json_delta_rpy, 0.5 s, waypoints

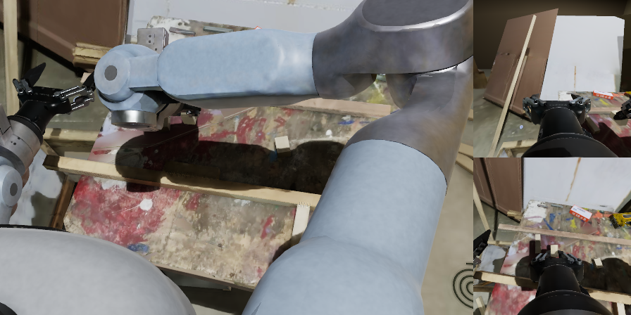R 494 10 75, 42 -1 -91, -1 -100 1, 24. L 546 220 153, 95 -12 -28, -14 -99 -2, 103. Camera -6 -206 850, 46 13 -88, 7 -99 -12

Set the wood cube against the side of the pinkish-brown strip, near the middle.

{"right": {"position": {"x": 32.4, "y": -16.4, "z": -19.8}, "rotation": {"roll": 0.2, "pitch": -1.1, "yaw": -6.5}, "grip": 0.00}}
